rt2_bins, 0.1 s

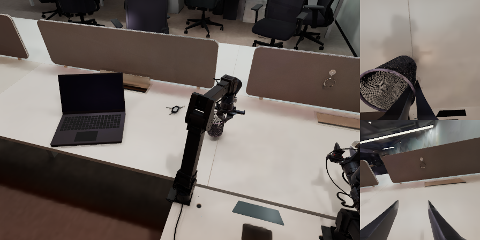R 276 -283 193, 100 8 -2, 8 -98 -18, 55. L 376 202 124, 12 -2 -99, -3 -100 1, 4. Camera -523 171 939, 71 20 -68, 27 -96 0

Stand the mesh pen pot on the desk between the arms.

0 128 128 128 128 128 128 91 126 117 127 128 128 122 255
